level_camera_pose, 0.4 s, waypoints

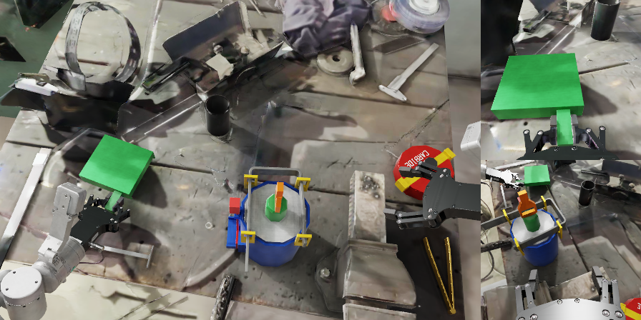R 247 607 261, -73 57 37, 46 0 89, 71. L -264 836 340, 33 44 84, 93 0 -37, 18. Camera 879, 0 89 46, 100 0 0
R562652315427557537546500589071 L434709335533544584593500463018

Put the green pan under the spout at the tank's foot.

L455702342535542584593500462000
